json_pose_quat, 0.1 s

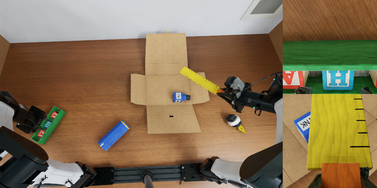R 300 -312 192, 52 59 -62, 76 -65 1, 20. L 232 472 68, 0 -1 -100, 87 -50 1, 37. Camera 68 20 797, 37 -1 -93, -4 -100 -1
{"right": {"position": [0.300, -0.312, 0.192], "rotation": [0.179, -0.816, -0.376, -0.400], "gripper": 0.020}, "left": {"position": [0.232, 0.472, 0.068], "rotation": [0.004, 0.866, 0.500, 0.000], "gripper": 0.037}}

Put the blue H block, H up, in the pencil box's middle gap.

{"right": {"gripper": 0.016}, "left": {"position": [0.232, 0.478, 0.100], "rotation": [0.013, 0.911, 0.403, 0.084], "gripper": 0.042}}
